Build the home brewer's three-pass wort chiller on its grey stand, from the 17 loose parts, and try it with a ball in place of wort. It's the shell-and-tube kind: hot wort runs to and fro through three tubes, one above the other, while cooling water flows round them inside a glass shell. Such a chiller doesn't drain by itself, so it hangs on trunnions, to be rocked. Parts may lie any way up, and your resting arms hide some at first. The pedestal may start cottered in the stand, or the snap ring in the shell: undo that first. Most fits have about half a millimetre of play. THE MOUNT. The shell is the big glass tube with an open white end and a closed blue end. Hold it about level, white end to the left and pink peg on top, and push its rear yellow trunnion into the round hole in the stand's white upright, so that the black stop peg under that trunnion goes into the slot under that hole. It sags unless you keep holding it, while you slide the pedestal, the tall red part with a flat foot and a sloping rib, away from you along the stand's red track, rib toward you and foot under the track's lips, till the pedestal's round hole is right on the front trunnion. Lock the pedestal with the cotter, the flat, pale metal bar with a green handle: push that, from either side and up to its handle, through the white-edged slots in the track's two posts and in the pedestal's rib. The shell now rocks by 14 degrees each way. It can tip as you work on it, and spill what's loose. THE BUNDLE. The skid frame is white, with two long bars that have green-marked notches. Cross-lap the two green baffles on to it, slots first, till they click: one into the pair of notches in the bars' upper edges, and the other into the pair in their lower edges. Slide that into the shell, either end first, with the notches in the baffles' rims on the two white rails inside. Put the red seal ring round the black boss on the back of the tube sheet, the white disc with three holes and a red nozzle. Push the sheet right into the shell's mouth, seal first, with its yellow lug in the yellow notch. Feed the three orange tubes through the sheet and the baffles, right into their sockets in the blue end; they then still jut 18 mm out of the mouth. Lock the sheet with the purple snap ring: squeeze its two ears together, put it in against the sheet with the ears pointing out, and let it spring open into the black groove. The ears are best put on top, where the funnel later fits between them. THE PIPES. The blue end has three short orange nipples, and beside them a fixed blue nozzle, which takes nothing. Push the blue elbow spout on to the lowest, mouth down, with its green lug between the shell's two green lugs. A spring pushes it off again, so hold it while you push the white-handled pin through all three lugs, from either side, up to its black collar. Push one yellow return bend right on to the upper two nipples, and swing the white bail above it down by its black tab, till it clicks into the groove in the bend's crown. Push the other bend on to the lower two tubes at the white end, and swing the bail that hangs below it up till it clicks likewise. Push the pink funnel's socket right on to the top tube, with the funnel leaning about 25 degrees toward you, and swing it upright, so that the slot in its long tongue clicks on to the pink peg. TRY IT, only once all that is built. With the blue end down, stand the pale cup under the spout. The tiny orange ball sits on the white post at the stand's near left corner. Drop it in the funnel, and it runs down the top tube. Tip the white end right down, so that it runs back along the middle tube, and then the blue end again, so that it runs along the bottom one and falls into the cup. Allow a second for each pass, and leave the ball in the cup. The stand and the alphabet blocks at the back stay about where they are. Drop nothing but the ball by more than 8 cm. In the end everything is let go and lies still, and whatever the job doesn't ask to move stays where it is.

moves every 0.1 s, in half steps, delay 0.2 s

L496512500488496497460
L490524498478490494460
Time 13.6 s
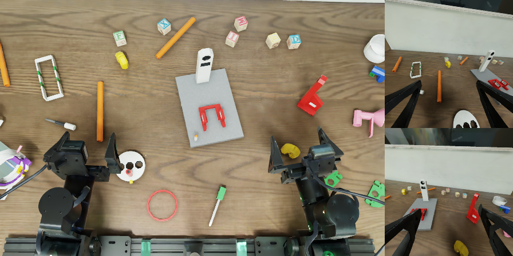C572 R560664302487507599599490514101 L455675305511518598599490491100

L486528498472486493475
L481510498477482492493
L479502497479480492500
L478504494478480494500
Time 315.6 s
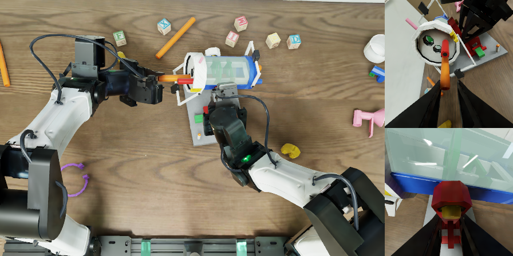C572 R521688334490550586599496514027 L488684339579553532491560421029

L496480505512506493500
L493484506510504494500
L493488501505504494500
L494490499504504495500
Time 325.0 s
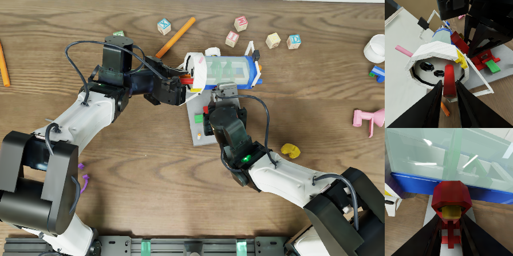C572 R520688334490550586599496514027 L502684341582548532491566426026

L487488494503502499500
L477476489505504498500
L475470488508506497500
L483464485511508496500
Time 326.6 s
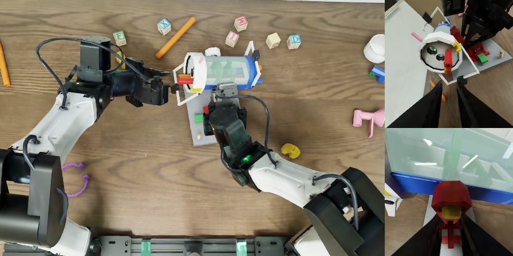C572 R520688334490550586599496514027 L491682339578553534494560420026

L474504563471456504500
L457522586460436501500
L445544607447416490500
L440554618442404483500
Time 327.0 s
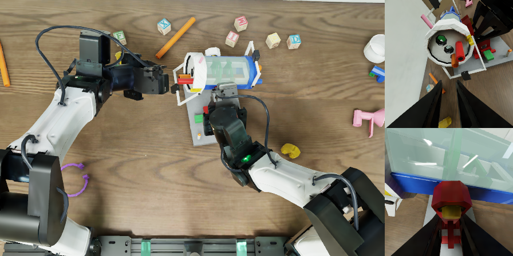C572 R520688334490550586599496514027 L488682345571558540507551414026

L437572618441398470500
L439582615444396460500
L464590594450412456500
L491590580458428458500
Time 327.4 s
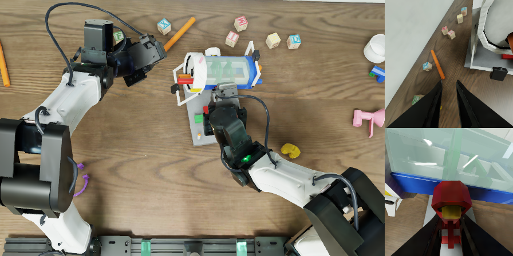C572 R520688334490550586599496514027 L481696362554566552556518419026

L513566561472454471500
L522546548484472483500
L525516532495486491500
L522500524503494495500
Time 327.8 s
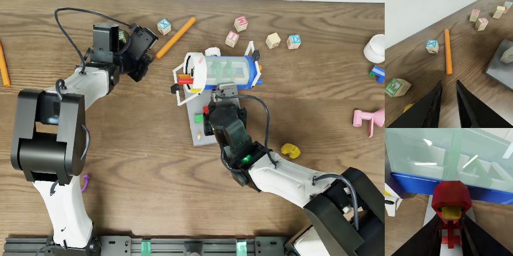C572 R520688334490550586599496514027 L480707369549569554575498434026

L516494518
L512494517
L513496515
L513496515
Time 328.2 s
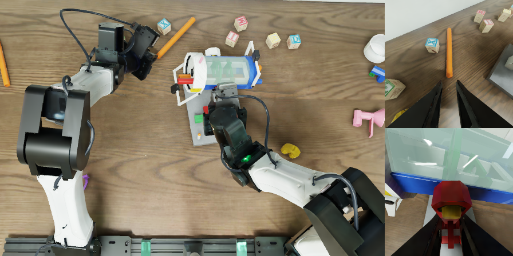C572 R520688334490550586599496514027 L482708370549568555577495437026

L510498511
L508498506
L503500504
hold
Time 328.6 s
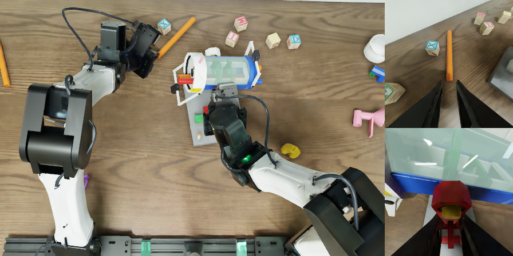C572 R520688334490550586599496514027 L483707372549567556577496436026

hold
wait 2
L510510511499500502506
L518520522499500502506
L525530527
